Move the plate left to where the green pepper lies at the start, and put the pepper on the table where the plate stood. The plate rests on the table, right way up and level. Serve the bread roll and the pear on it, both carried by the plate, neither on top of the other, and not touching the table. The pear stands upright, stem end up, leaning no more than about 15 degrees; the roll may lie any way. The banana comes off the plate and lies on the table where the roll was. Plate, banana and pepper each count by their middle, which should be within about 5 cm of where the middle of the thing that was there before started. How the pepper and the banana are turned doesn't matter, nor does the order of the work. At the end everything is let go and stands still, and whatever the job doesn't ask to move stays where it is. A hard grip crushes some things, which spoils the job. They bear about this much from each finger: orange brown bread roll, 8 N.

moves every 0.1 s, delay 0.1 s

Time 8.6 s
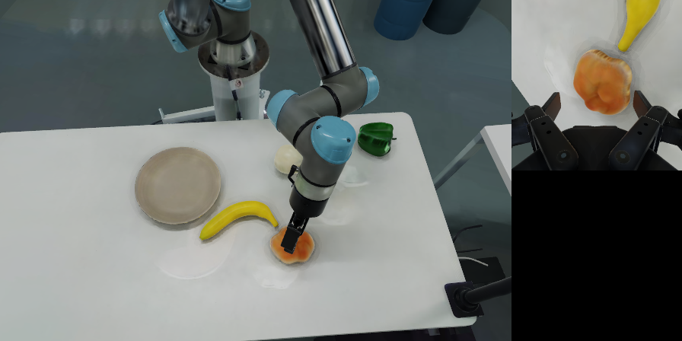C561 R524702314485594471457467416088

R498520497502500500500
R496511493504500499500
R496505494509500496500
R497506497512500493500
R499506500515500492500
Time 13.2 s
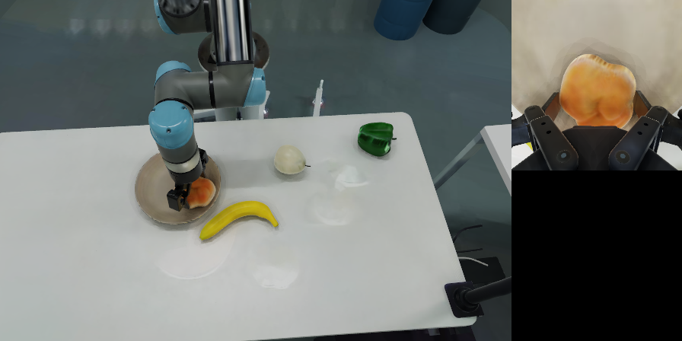C561 R463709347499600500460500408088

R500490500
R500478500
R506464496500494500500
R512459493500488499500
R526466486499475499472
R535475482499467499472
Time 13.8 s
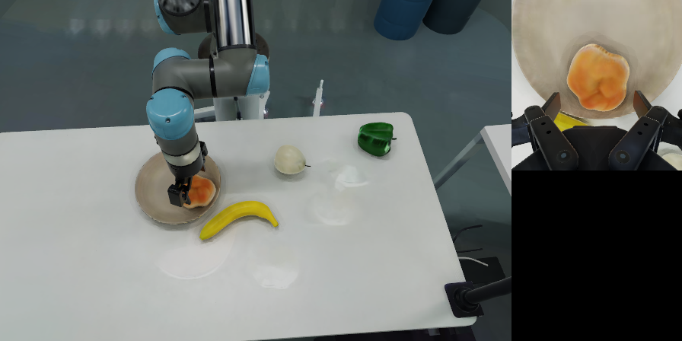C561 R467696345500600501473501404088

R542488478499460500473
R541494478500459500489
R539501480500461500500
R536504482500464500500
R526510488500475500500
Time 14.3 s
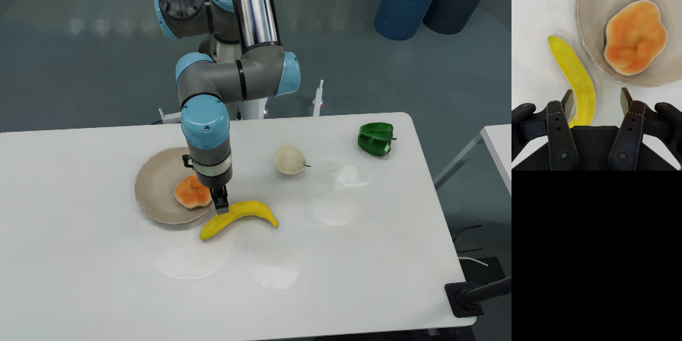C561 R485694336500600500533500406061

R517514491500484500500
R506510496500494500500
R503505498
hold
hold
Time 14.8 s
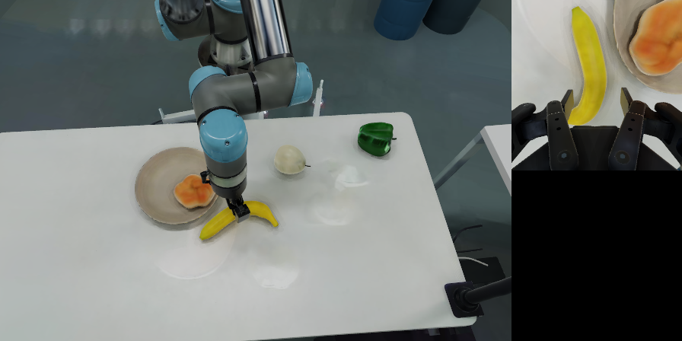C561 R489697334500600500546500411061

R501507499
R501516499
R501526500
R501530501
R501526501
R501520501
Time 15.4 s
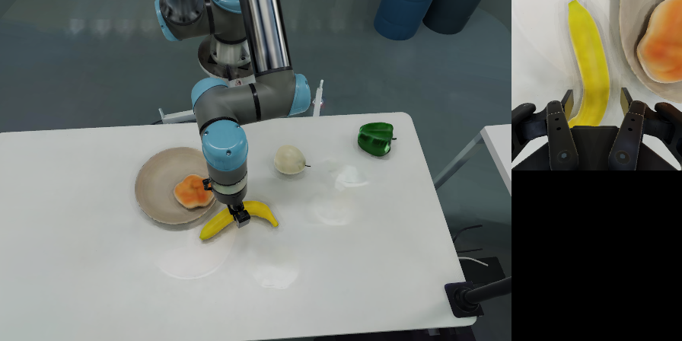C561 R489706334500600500546500411061

R500509500500500500460
R500503500500500500460
R500500500500500500460
R500500500500500500467
R500500500500500500475
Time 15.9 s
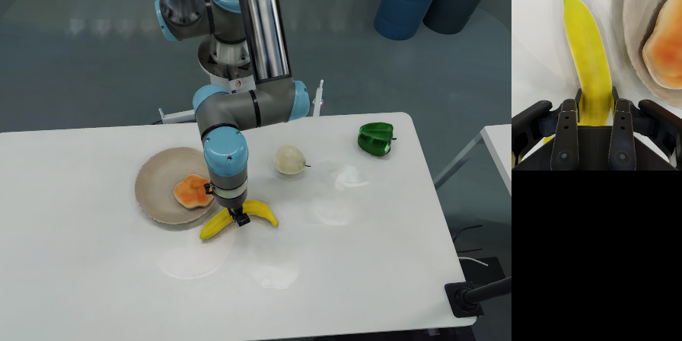C561 R489709334500600500546500411034

R500500501500500500476
R500500501500500500476
R501490500500500500476
R502479499
R518470491
R532468485
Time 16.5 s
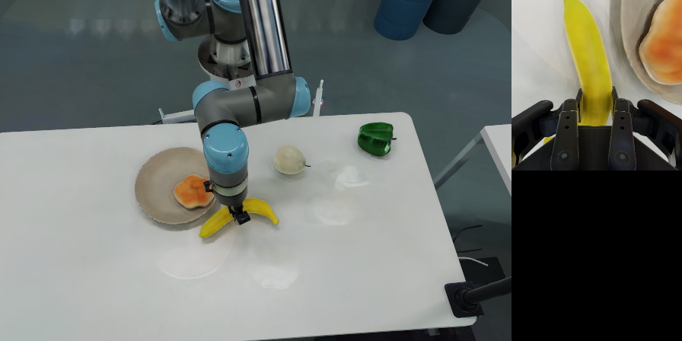C561 R490704333500600500546500411034

R553477475
R562487471
R565502470
R560510473
R541522482
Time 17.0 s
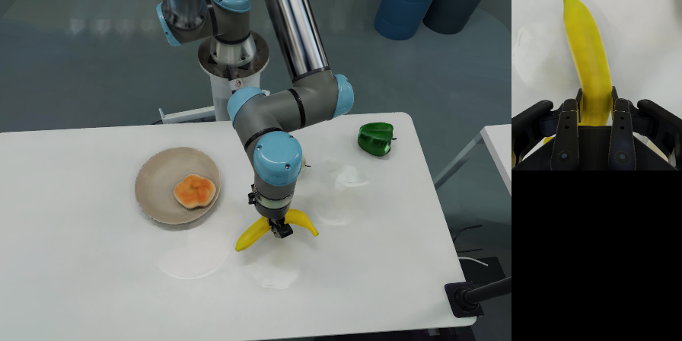C561 R516699321500600500546500411034

R525527489
R508525496
R503519499
R500510500501500500526
R500505500501500500526
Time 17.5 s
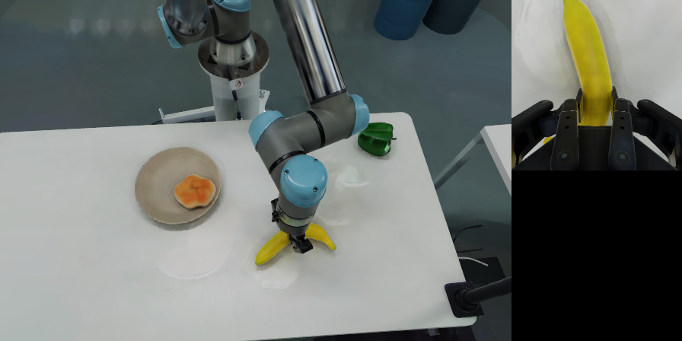C561 R522708318500600500546500411034

R501501500500500500526
R500501500500500500518
R500501500500500500505
hold
hold
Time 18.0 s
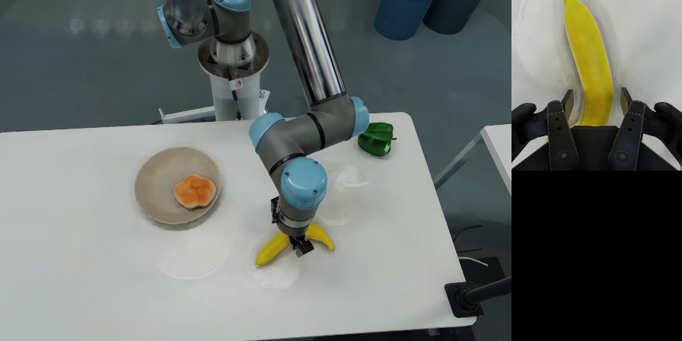C561 R522709318500600500546500411060

hold
R500490500
R500480500
R502466506500503503500
R504461512499507506500
R509465526499515514529
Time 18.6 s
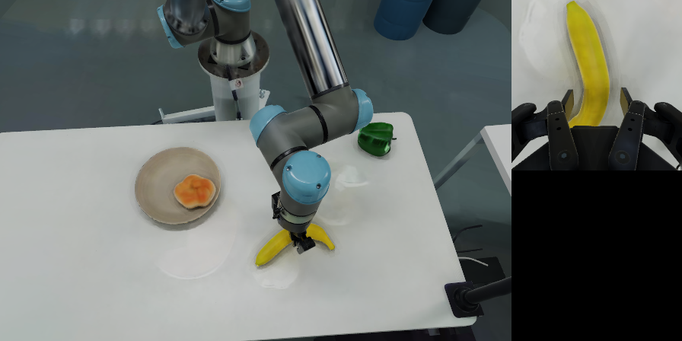C561 R522700320497600501543502410060

R512474536499520520529
R515485546499524524528
R515490547499524525515
R515494548498525525500
R515494547499525525500
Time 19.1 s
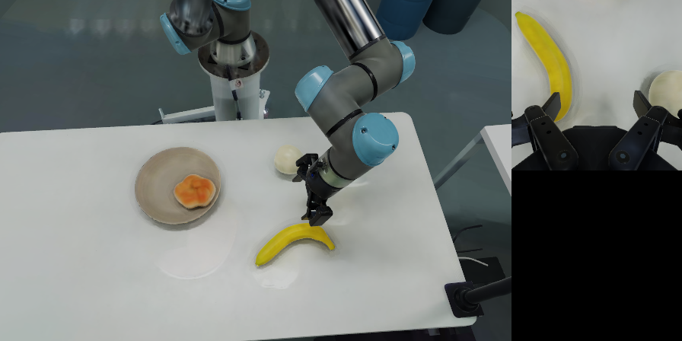C561 R528692337467594505511510401088

R515495548498525525500
R515496548499525525500
R511499545499523523500
R508502541499521520500
R502505530499514514500
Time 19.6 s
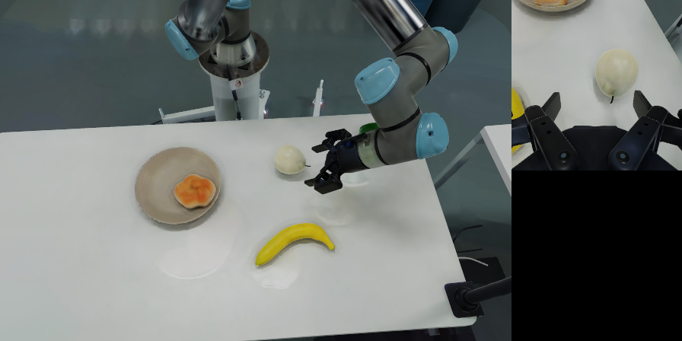C561 R534691360437574525467503406088

R498507522499509509500
R497506510500503503500
R498503505
hold
hold
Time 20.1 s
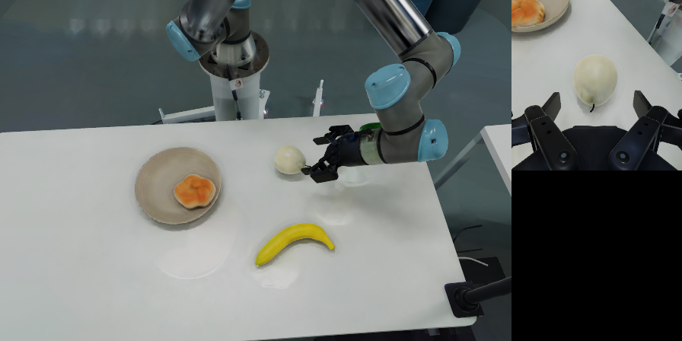C561 R533693365434569529460500408088

R493508503
R487515507
R478524510
R474525511
R477521509
R484515507
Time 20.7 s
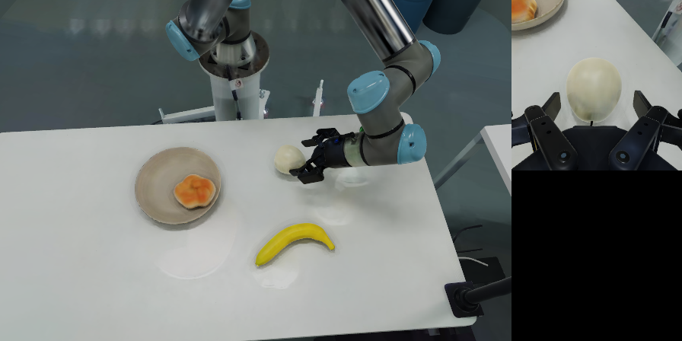C561 R526701369434569529460500408088

R493505502500500500460
R496501501500500500460
R499497499500500500460
R500498500500500500472
R500499500500500500474
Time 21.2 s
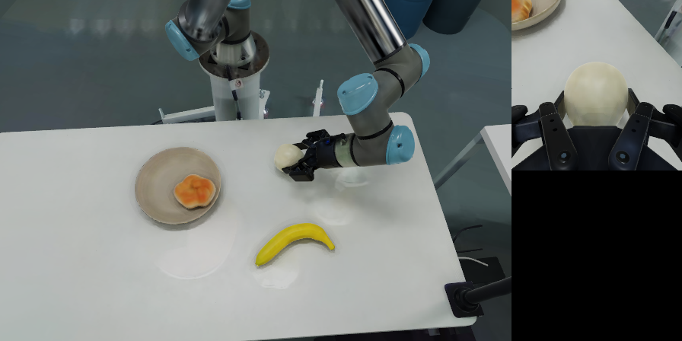C561 R523704370434569529460500408071

R500499499500501500474
R500499499500501500474
R499489499499500499490
R497480500
R481472497496500491490
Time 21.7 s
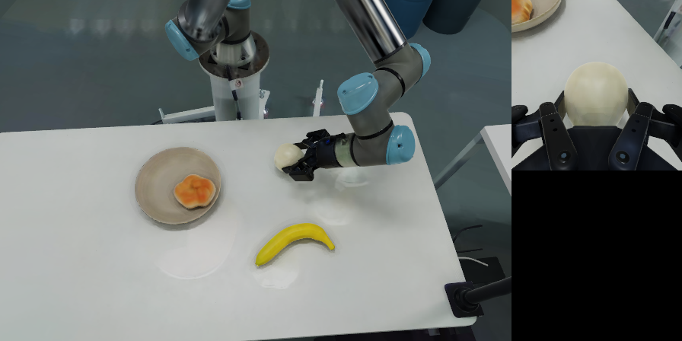C561 R523702370434569529459500409071

R467472495494500485490
R450478492490500476490
R446486491489500474490
R441493490487501472490
R442495490488501472490
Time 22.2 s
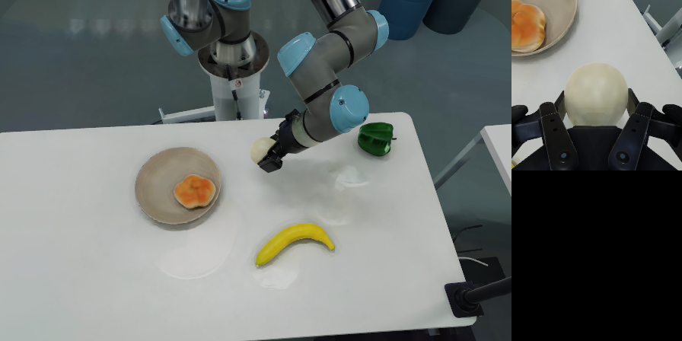C561 R503692366462591517459500409071

R441496490488500472490
R441496490488500472490
R441496490487500472490
R442496490487500472490
R442496490488500472490
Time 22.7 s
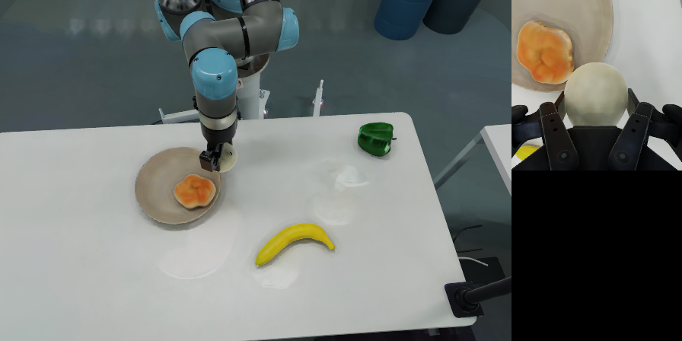C561 R479691362501600500459500409071

R441496490488500472490
R441499490488500472490
R441500489487500472490
R448509491489500475490
R453516492490500478490
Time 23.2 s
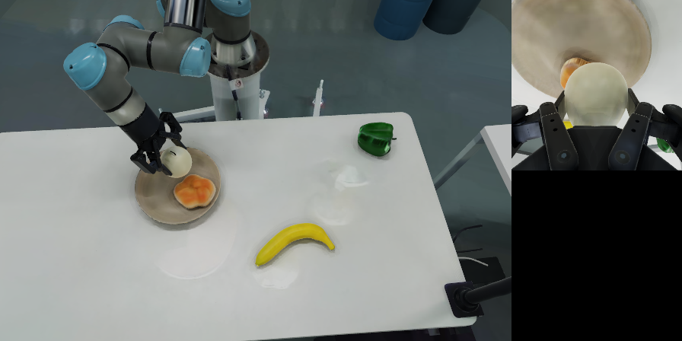C561 R450690357547586480459500409071

R472526495494500487490
R485531497497500493490
R498527499
R499520500
R500510500500500500518
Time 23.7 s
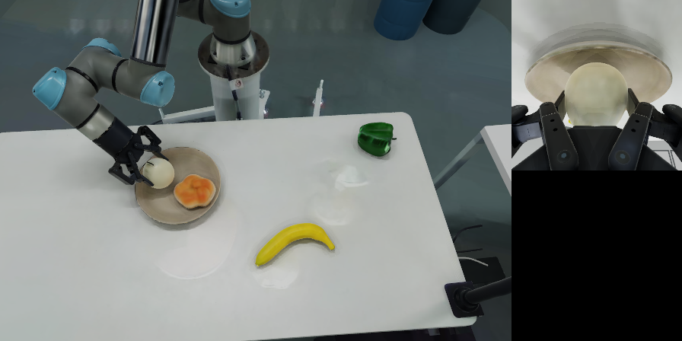C561 R443701356557579475460500408071

R500505501500500500518
R500502501500500500518
R500501501500500500512
hold
hold
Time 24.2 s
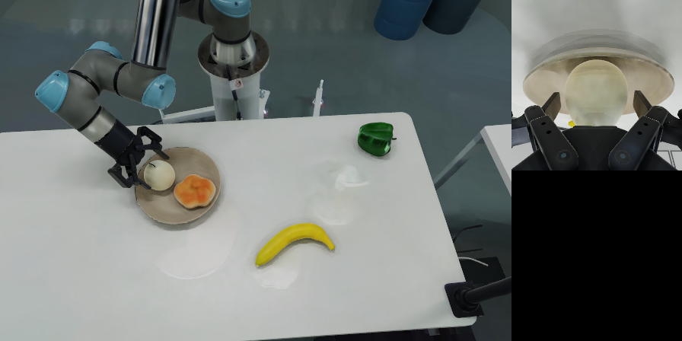C561 R443702356557579475460500408088

R494492503
R488484505
R482472508
R480468508
R494467511501500502500
R508470511501500503500
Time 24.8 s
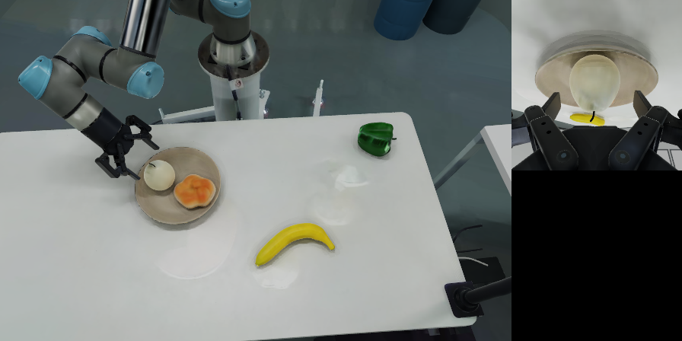C561 R436692360557579476460501408088

R536477514503501506500
R553484515503501507500
R569491515504501509500
R571495513503500508500
R573499513504500508500
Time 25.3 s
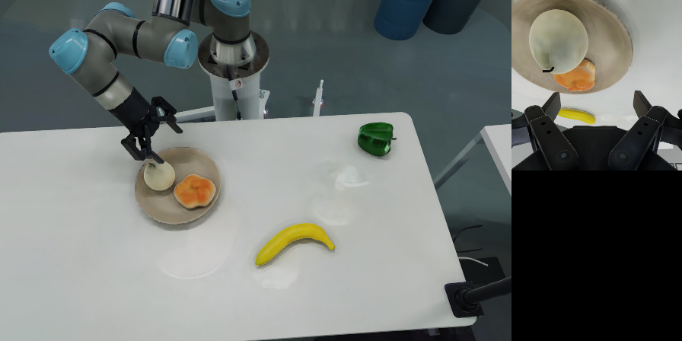C561 R456686366548585479459501409088

R573500513504501508500
R573500514504501509500
R573499513503501509500
R573499514503500508500
R573499513504501508500
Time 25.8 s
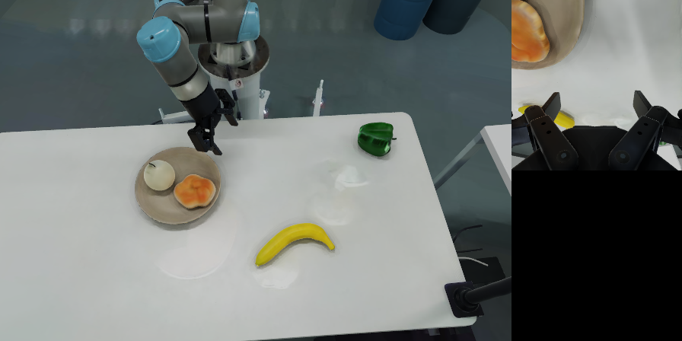C561 R493686372535592484458500409088

R572500514504501508500
R573500514504501508500
R573500514504500508500
R574499513504500508500
R574499513504501509500
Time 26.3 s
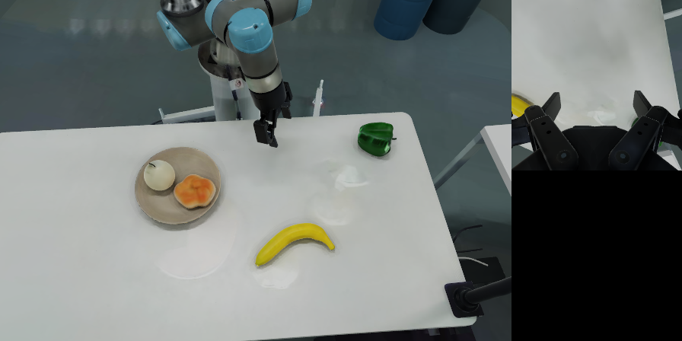C561 R525686378523597490457501410088

R573500514503501508500
R573500514504501508500
R573500514504500508500
R574500513504501509500
R573502514503501509500
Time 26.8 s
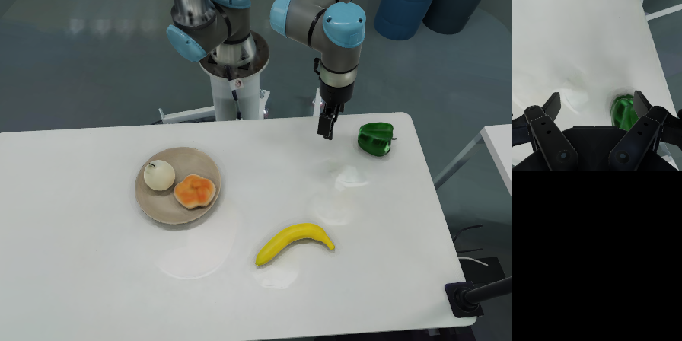C561 R558686384509599496456501410088

R567506512503501507500
R560510511503500506500
R541514507503500504500
R526515506502500503500
R510510503
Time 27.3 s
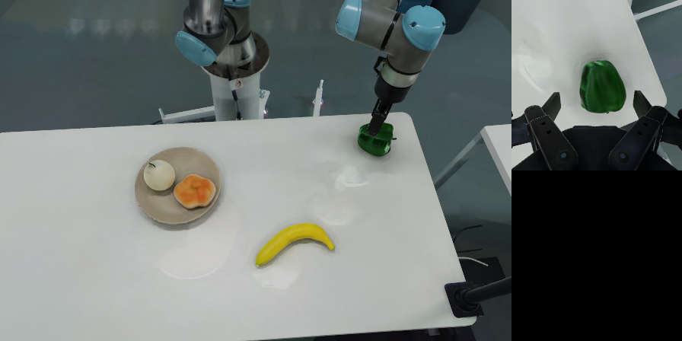C561 R581690388501600500455500411088

R506504501
hold
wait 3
R501509500
R502519499
R501531500
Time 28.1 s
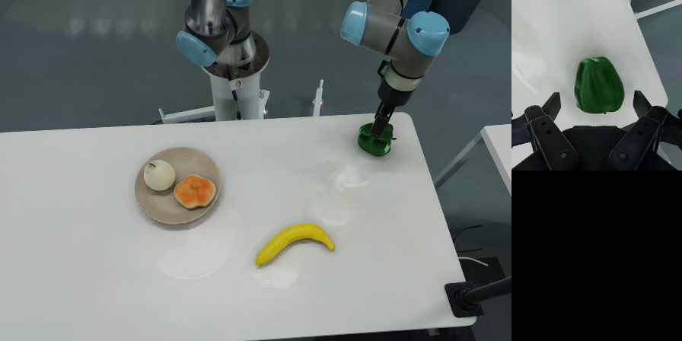C561 R583694388500600500455500411088

R500535500
R499530501
R499522500
R499510500500500501462
R499504501500500501462
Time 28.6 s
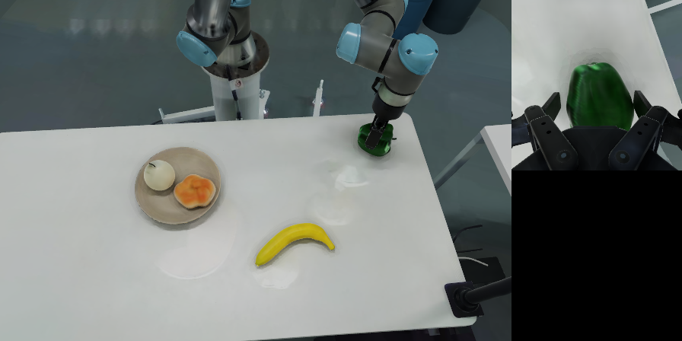C561 R583706388500600500455500411088

R499499501500500500463
R499500501500500500473
R499500501500500500474
R499500501500500500474
hold
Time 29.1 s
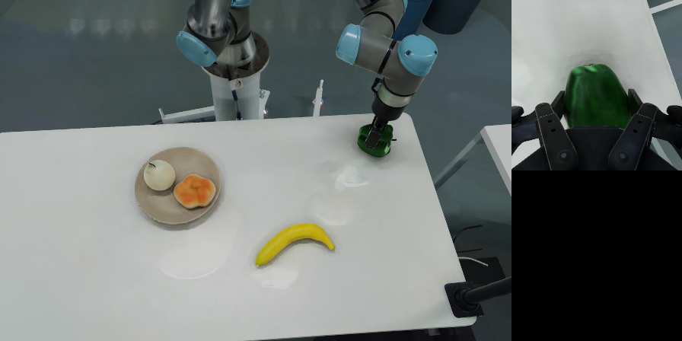C561 R583705388500600500455500411076

R497490500
R496480499
R479471493
R462471487
R440479481
R431487479500499500490
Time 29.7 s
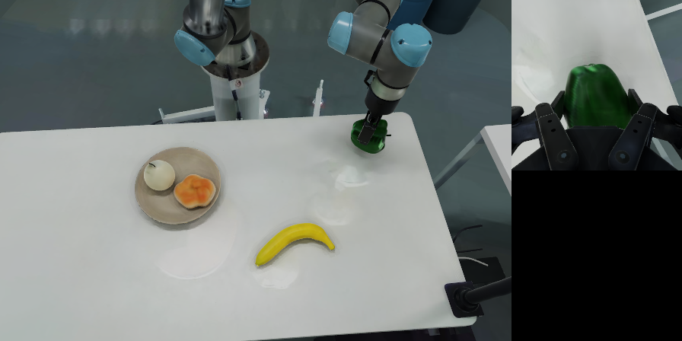C561 R571695385500600500455500411076

R425494477
R425496477500498500490
R424499477
R424500477
R428506478
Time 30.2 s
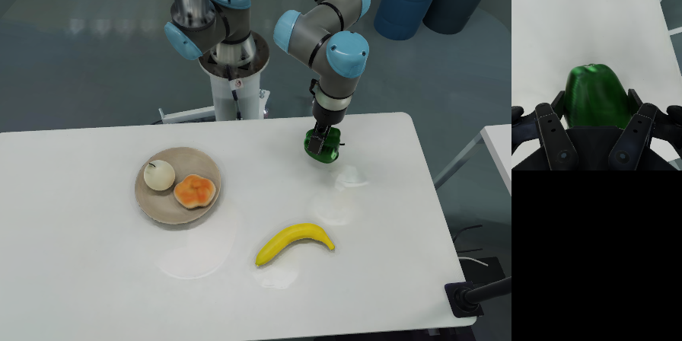C561 R537694375500600501457500410076

R431511479499499500490
R451520485
R468526490
R488524496
R494519498
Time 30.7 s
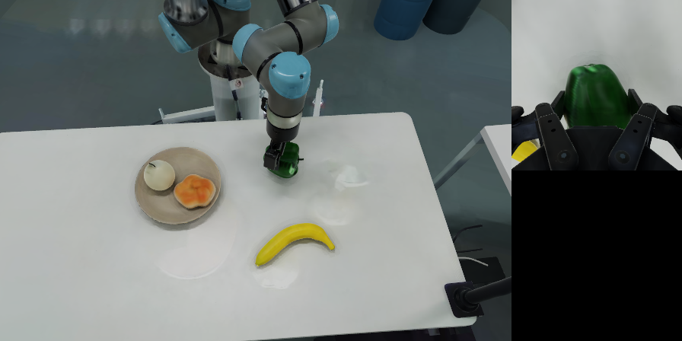C561 R517702368500600500458500409076

R499510500500500500514
R499505500500500500512
R499501500500500500512
R500500500500500500507
hold
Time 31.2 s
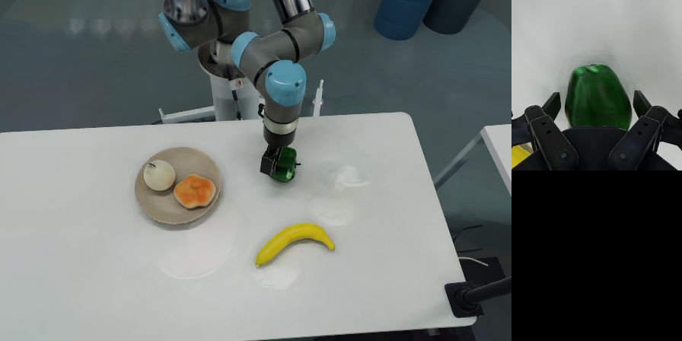C561 R516705368500600500458500409088

hold
R500491500
R500481500
R497468500
R495462500498501501500
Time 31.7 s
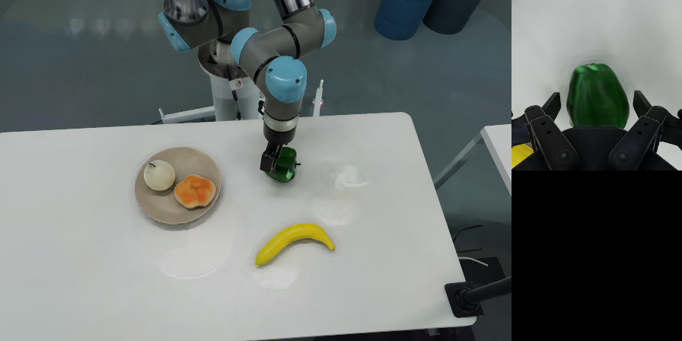C561 R516699369500600500458500409088

R479468502493505504500
R466477505489508508500
R451492509485512511460
R446498510483513512460
R442506510481514512460
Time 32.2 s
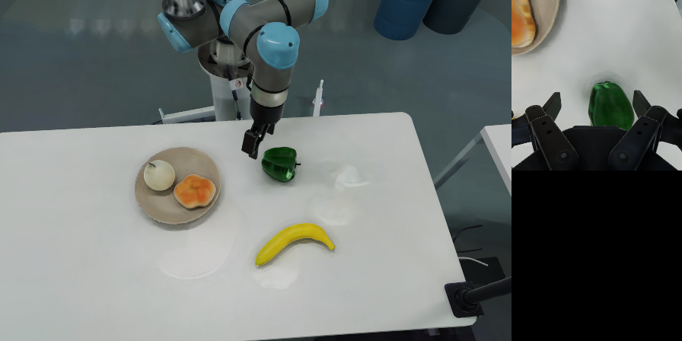C561 R500691371486598484447479417071

R442508510481513512460
R447511508483511511470
R453513505486510509479
R468514501491507506490
R478514498494505503500
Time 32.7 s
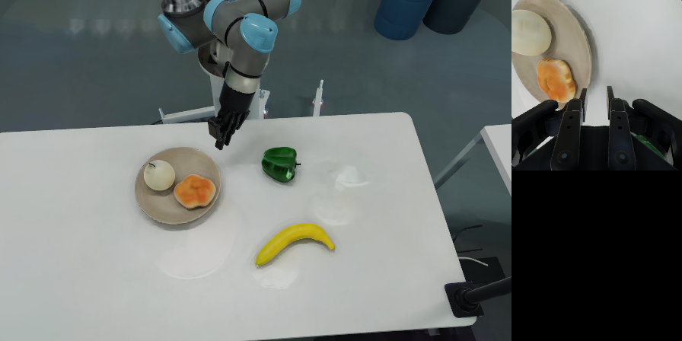C561 R479695374468588466441453434026

R491508498498501501500
R495504499
hold
hold
hold
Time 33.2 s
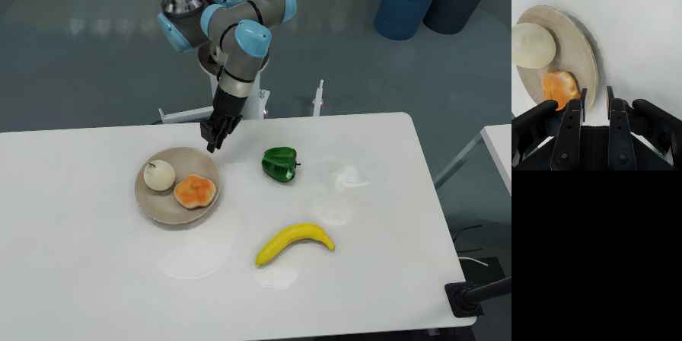C561 R475698374466587464440450437026

hold
R498506498
R495512495
R492520493
R490522492
R492520493
R494515494
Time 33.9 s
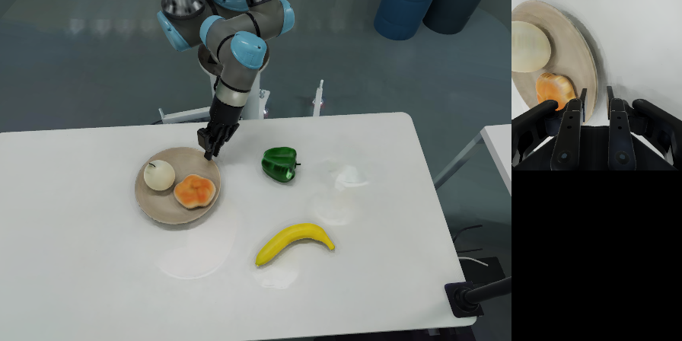C561 R472704371466587464440450437026

R497507497500501501474
R498502499500501501474
R500499500500501500475
R501499500500500500491
R501499500500500500495
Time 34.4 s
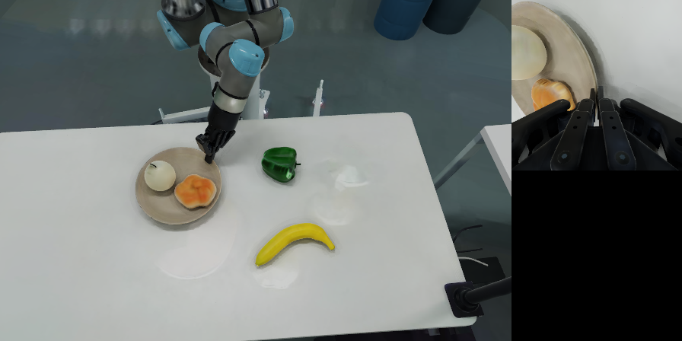C561 R471707370465587465440450437005

R500499499499500500495
R500500499500500500495
hold
hold
hold
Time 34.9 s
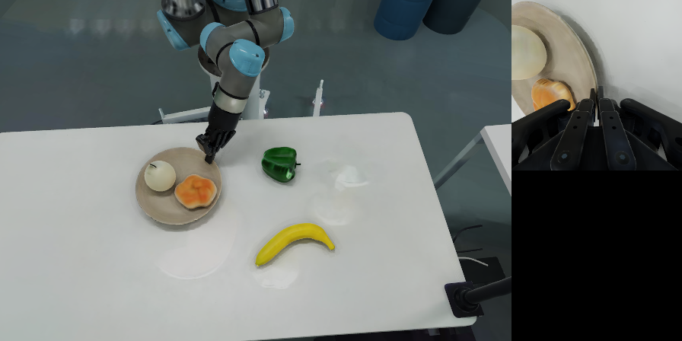C561 R471707370465587465440450437005

hold
R501490500
R501481500
R508465502
R514457503
R533454508
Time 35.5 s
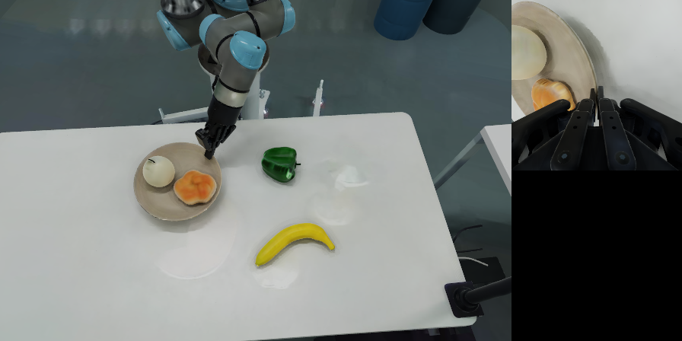C561 R473697371465587465440450437005

R545459511
R564472516
R571482517
R578493519
R578497519
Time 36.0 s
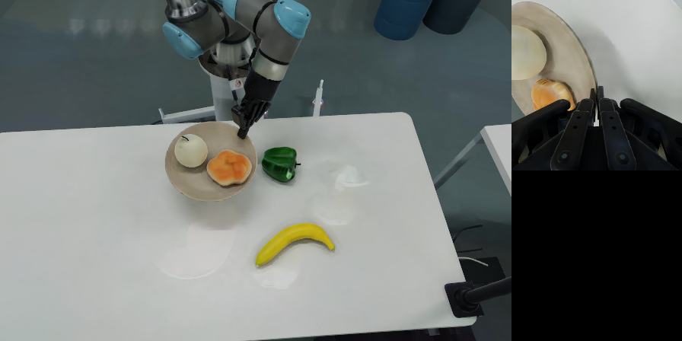C561 R496686377465587465440450437005

R578500520
R578500521
R578500521
R578500520
R578500520
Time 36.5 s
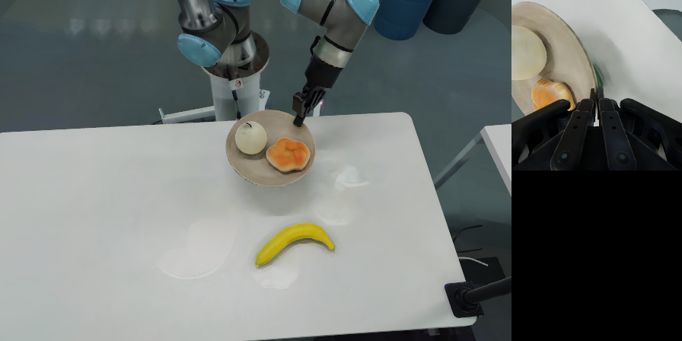C561 R535685386465587464440450438005

R578500520
R578500521
R578500520
R578501521
R578502521
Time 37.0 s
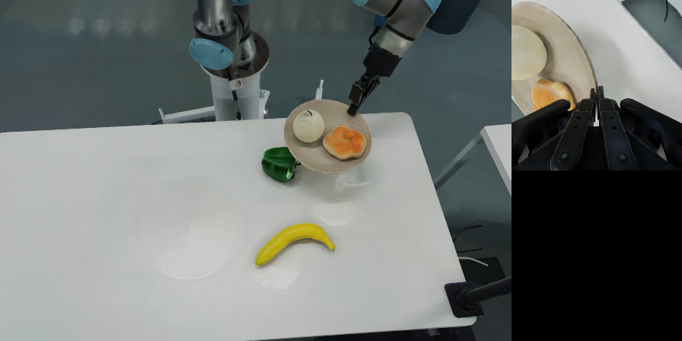C561 R571685395465587464440450438005

R574510520
R572517519
R556531515
R543539512
R522542507
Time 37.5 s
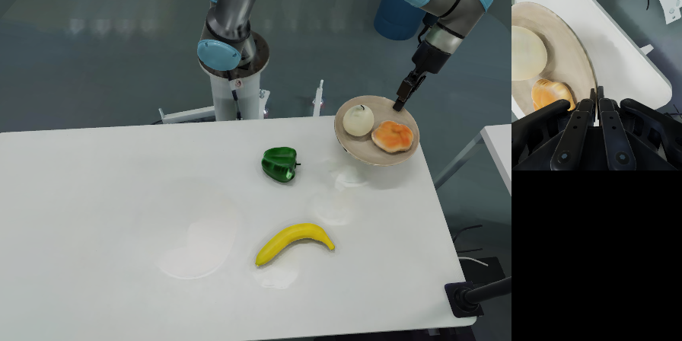C561 R599695402465587464440450438005

R513537504
R503527502
R501520501
R499510501499500500521
R500505501500500500521
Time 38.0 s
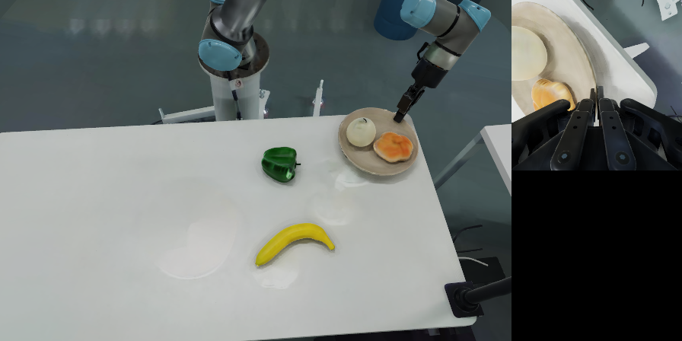C561 R603706403465587464440450438005

R499501501500500500521
R500500501500500500510
hold
hold
hold
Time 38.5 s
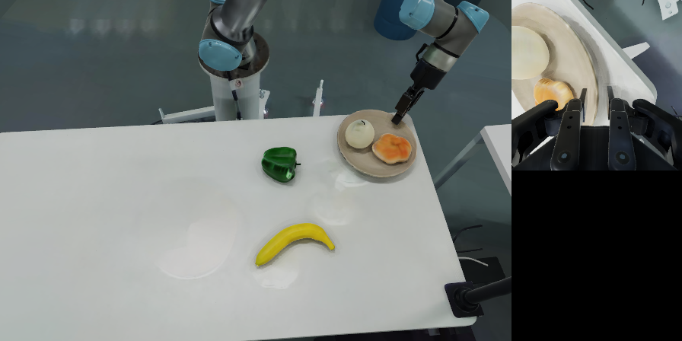C561 R602707403465586464440450438026

hold
R504491504
R507482508
R505469508501499499500
R498464505502498498500
R476466494505497496540
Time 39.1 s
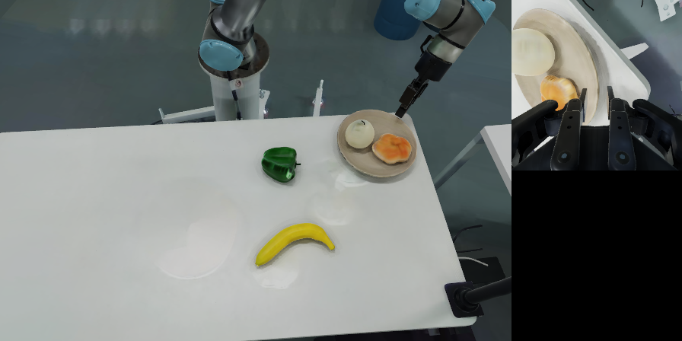C561 R603698406466587465440451437026

R458472485507496495540
R439483474509495494540
R435488471509494493540
R431494468509494493536
R431495469509494493524
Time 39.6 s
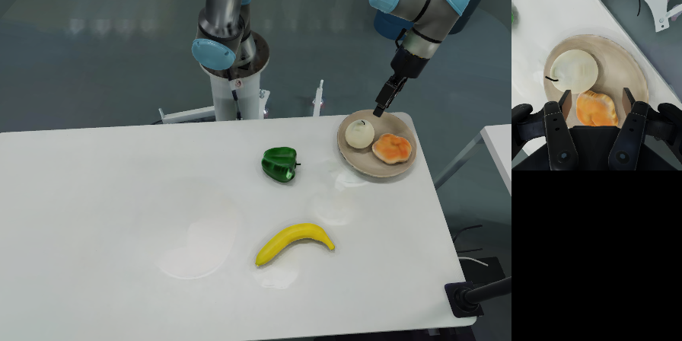C561 R579690396477594474442465427077

R431496468509494493511
R431496468509494493500
R431496468509494493500
R431496469509494494500
R430497469509494493500
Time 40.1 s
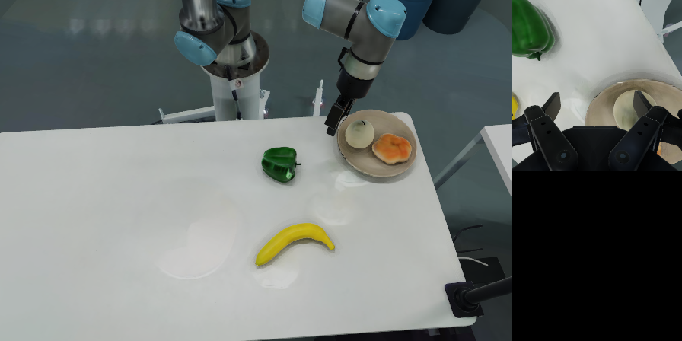C561 R547688382489598486446482417088

R431497469509494493500
R435501471509495494500
R441503473508495495500
R459510481506497496500
R473513487504498497500
